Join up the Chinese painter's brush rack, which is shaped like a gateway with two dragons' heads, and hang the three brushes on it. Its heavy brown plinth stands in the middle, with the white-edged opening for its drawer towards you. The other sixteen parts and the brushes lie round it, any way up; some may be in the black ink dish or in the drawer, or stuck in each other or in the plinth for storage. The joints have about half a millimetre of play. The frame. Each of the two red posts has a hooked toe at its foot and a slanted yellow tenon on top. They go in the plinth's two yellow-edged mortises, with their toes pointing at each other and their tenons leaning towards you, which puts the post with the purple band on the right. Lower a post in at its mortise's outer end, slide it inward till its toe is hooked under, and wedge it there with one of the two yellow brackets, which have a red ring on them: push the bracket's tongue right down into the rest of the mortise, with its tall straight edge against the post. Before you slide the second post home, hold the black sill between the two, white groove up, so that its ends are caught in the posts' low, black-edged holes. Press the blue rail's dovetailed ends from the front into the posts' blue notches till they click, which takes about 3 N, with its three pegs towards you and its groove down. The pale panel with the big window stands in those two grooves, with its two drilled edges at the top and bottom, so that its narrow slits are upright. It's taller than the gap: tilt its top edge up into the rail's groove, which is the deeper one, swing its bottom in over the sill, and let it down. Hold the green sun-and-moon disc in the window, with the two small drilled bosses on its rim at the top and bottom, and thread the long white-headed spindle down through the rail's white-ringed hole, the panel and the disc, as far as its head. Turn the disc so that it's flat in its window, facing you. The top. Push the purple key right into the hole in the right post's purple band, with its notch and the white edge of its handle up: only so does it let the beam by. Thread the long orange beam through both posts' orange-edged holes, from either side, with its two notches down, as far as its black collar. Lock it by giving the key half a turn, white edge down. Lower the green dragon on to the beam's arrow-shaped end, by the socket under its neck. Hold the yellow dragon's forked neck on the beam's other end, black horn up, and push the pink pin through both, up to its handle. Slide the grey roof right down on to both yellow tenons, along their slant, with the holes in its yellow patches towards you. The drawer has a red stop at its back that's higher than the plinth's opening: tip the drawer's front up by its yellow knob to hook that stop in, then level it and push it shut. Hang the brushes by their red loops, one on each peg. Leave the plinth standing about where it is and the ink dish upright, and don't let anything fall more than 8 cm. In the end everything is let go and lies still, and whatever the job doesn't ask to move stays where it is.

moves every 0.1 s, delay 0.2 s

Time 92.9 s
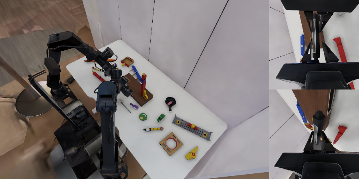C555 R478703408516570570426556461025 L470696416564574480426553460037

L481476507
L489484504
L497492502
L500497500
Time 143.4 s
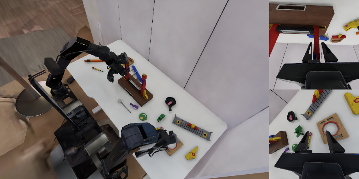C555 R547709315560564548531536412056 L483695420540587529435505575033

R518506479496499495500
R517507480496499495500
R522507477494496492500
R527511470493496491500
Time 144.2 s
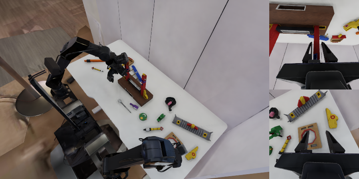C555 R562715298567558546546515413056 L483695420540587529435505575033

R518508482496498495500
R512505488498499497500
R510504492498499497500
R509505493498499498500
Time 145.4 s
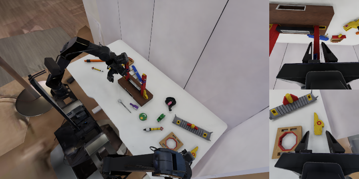C555 R574720288571554544553501415056 L483695420540587529435505575033

hold
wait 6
R504502502
R506504504501499499500
R507505505
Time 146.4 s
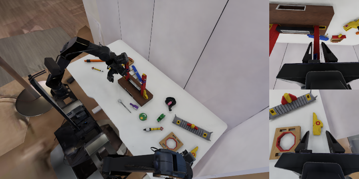C555 R575720288572554544552500415056 L483695420540587529435505575033

R506505504
R507504504
R506504506501499499500
R504504505
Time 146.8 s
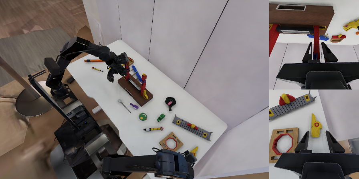C555 R578722288572553545553501415056 L483695420540587529435505575033

R502503503
R501500503
R500501503
R500501503
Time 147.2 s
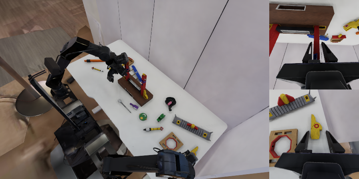C555 R579723289572552545553501415056 L483695420540587529435505575033

R500501502
hold
hold
hold
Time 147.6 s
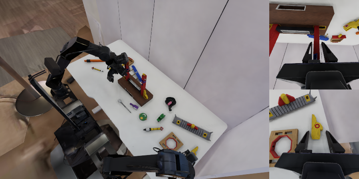C555 R579723289572552546553501415056 L483695420540587529435505575033

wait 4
R501499501
R502499501500500502500
R504502503
R505504503
R505504503
R502504501
R503503502
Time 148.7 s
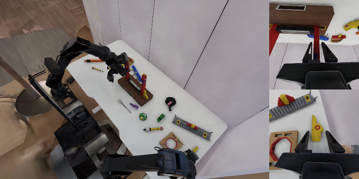C555 R580724290571553546553502416056 L483695420540587529435505575033

R505503503
R506504504
R503503502500500500460
R501502500500500501460
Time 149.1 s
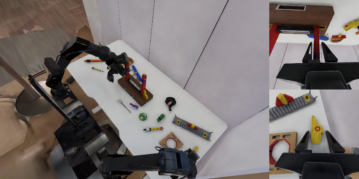C555 R582725291571553546553502416056 L483695420540587529435505575033

R499502499500500501460
R499501499499500501463
R499502499499501501463
R498502499500501501463
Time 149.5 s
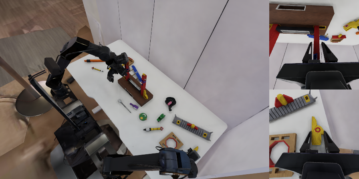C555 R583725292571553546554502416038 L483695420540587529435505575033

R499501500
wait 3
R499488501500499500490 L495493494494502499500
R499474502500499499490 L491486488489505498500
R488471507501493498490 L488481484485507496500
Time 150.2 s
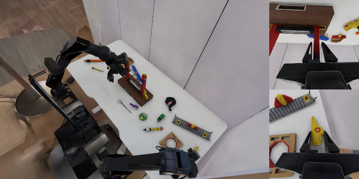C555 R582725292571554546553503415038 L483695419540588526435507576033

R479471513501488497490 L488480483484507495500
R471480516502486499490 L488485484485506496494
R470481517502485498490 L489488484487506497494
R476484514502488498490 L491491489490505497500
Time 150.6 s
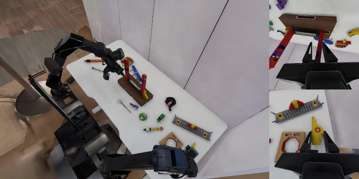C555 R575716296564553556564503423038 L478689411545589502444527578032

R475485514502488498490 L492491488489505497500
R472484516502486498490 L491491486487506497500
R476487514502488499490 L492492489490505498500
R476486515502488498490 L491492489490505497500
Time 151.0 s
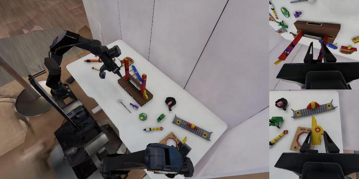C555 R564712302553551568577504436038 L475686405548586483451543576028

R472486517502486498490 L491492485487506497500
R476487515502488499490 L491493489490505497500
R476486515502488498490 L492493489490505497500
R472486517502485498490 L491492485487506497500
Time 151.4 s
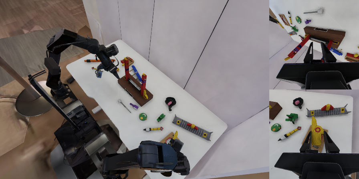C555 R554708307541549577587505450038 L472684400549581466458555572028

R476488515502488498490 L492493488489504498500
R477487515502488498490 L491494488490504498500
R473485517502485497490 L490493484487506497500
R478487514502488498490 L492494487489505497500
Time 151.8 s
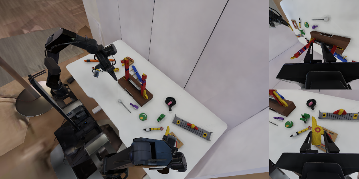C555 R544704313528547584594505466038 L469682394548572450465568564028

R479486515502488497490 L492495488490504497500
R474486517503485497490 L491493485487505497500
R477487515503488498490 L492495487489505498500
R477488515502488498490 L492496487490505498500
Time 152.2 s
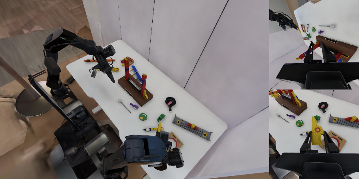C555 R533700319512545589599504485038 L466679387546560435473580554028

R472487517502485498490 L491494482487506497500
R477488515502487498490 L491496484489505499500
R478487515503488498490 L491496485489505498500
R473486517503486498490 L491494481487506497500
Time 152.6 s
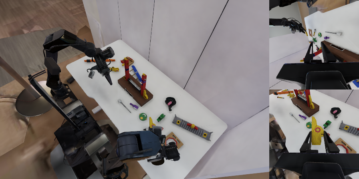C555 R523697324497543590600504502038 L463678382543548424478588543028

R477488515502487498490 L492496484490505498500
R477488516503487498490 L491497483490506499500
R473487518503485498490 L491496480487506498500
R476489515503487498490 L492498482489505498500
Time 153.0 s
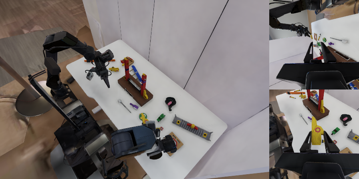C555 R514693329482541589598503518038 L460675376539533414484594529028

R476488515503487497490 L492500481491505498500
R472488517503486498490 L494499477490506499500
R475488515503487498490 L494500480492505499500
R475489515503487498490 L496503489496503499500
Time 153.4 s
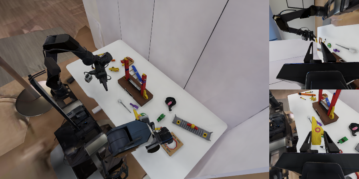C555 R503690335466540585593502536038 L458673368534518408488598515028

R472487517503485498490 L498502497
R475488515503487498490
R475488515504487498490
R471488517504485499490
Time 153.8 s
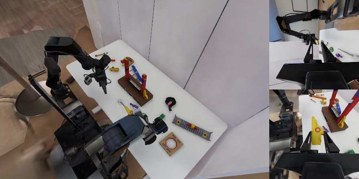C555 R493687340452539579586500552038 L458674365532515406489599512028

R475489515503487499490
R474489515502487499490
R471489517503485499490
R475491515503487499490
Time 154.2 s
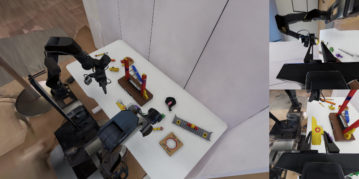C555 R483684346440537571576498565038 L457674365531515406489599512028

R475490514503487499490
R474490514503487499490
R475490515503487499490
R485494510503492499490
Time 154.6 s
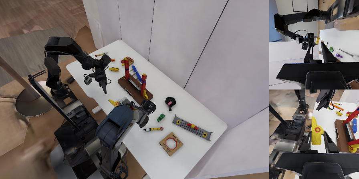C555 R473680351429537560563495578038 L457674365531515406489599512028

R488495508502494500490
R488494507502494500490
R488493508502493500490
R490494507502494500490
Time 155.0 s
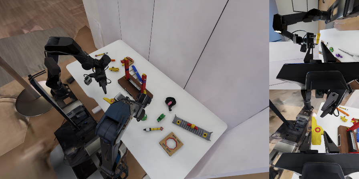C555 R467679354424537553555494583038 L457674365531515406489599512028

R492495506502496500490
R492496505502496500490
R492496505502496500490
R493496505502496500490
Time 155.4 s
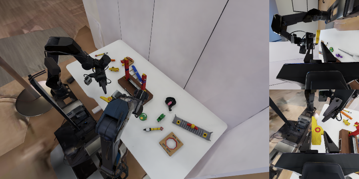C555 R464678356421537548550494586038 L457674365531515406489599512028

R493495505502496500490
R496496504
R498497503
R500498501
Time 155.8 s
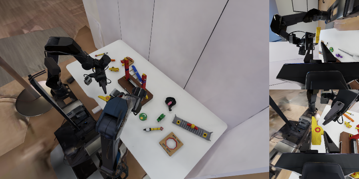C555 R461677357419537545546493588038 L457674365531515406489599512028

R500498501
R500497501
R500497502
R500498501
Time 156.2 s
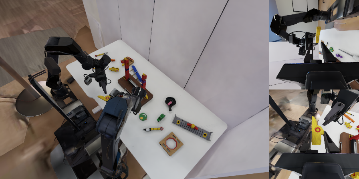C555 R461677357418536545546493589038 L457674365531515406489599512028

hold
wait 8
L502502492
L504504487501499501500
L503505484
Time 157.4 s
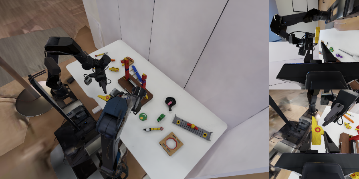C555 R461677357418536545546493589038 L458674365531514406489599511028

L503504487
L503503490
L503503492
L502502492
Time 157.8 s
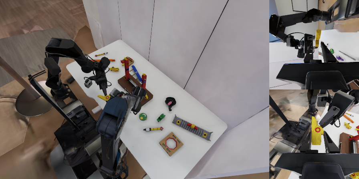C555 R461677357418536545546493589038 L459675360531515406488599512028

L502502492
L502502492
L502502494
L502501497500500500472
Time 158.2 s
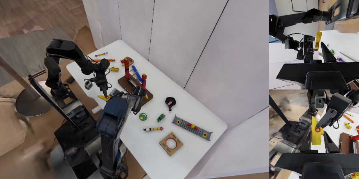C555 R461677357418536545546493589038 L460676357531515406488599512028

L501500499500500500472
L501500500500500500485
L501500500500499500489
L501500500501499500489
